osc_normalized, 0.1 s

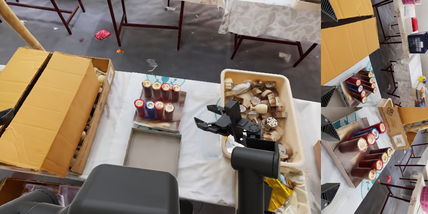R 471 -161 185, 48 67 -57, 81 -59 -1, 78. L 266 435 446, 75 -32 -58, -39 -92 1, 108. Camera 99 -52 923, 44 9 -89, 20 -98 0

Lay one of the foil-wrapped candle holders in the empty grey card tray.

[0.034, 0.081, -0.003, -0.002, -0.006, 0.066, -0.44, 0.000, 0.000, 0.000, 0.000, 0.000, 0.000, -1.00]
